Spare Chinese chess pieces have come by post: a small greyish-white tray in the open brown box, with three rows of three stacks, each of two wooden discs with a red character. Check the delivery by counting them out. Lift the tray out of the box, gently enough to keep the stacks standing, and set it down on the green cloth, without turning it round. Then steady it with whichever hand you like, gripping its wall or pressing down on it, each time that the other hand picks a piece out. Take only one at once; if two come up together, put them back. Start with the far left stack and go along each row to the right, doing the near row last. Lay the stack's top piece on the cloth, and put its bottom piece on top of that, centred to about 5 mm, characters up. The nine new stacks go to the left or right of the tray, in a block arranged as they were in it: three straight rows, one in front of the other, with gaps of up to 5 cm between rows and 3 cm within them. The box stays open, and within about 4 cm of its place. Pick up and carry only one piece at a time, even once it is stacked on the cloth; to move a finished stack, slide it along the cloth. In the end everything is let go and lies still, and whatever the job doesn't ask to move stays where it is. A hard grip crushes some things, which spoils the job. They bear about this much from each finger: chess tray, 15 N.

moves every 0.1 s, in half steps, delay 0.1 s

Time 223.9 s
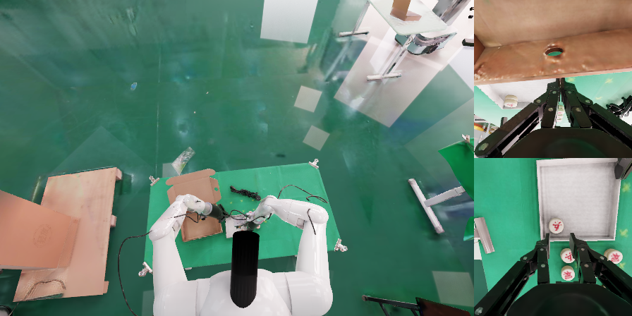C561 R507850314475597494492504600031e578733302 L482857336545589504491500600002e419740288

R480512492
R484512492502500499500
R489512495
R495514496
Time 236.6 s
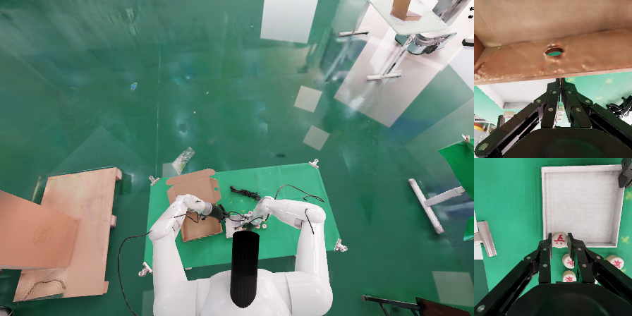C561 R509850314476597493491504599024e578733302 L482857336545589504491500600002e419740288

R571502516
R551500513
R549500514
R558500515503500500500
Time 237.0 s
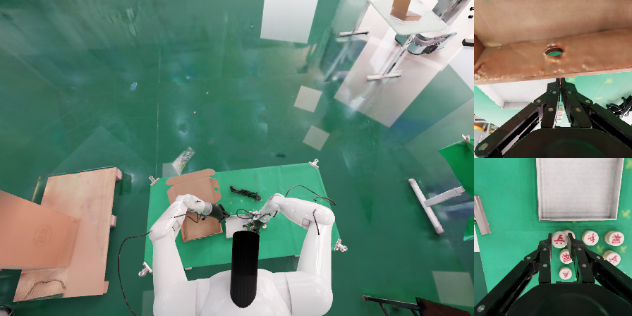C561 R519850316476597493491505599024e585731300 L482857336545589504491500600002e419740288

R576500519
R550500511
R541504510
R539504509
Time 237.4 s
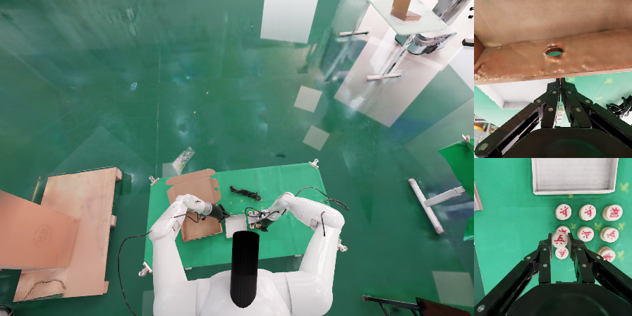C561 R530849319476597494490503599024e593729297 L482857336545589504491500600002e419740288

R540506508
R530510503
R522514504
R517512500
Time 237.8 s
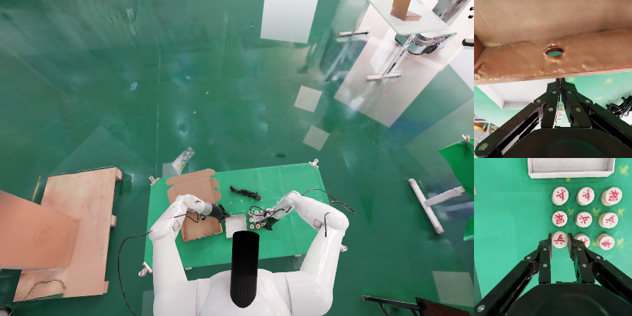C561 R537850321476597495491503600024e596729295 L482857336545589504491500600002e419740288

R509514499
R502516499
R500518497
R498512497
